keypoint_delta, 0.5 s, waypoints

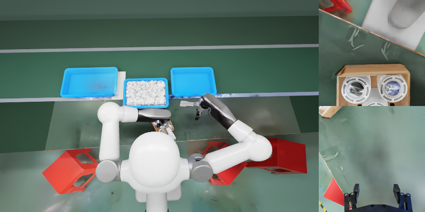R 289 1110 312, 0 100 0, 25 0 97, 68. L 30 1220 252, 0 100 0, -88 0 -48, 57. Camera 1273, 0 95 32, 100 -1 0

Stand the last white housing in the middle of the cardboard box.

R500500500499500496501500504 L459416499489500495511500507
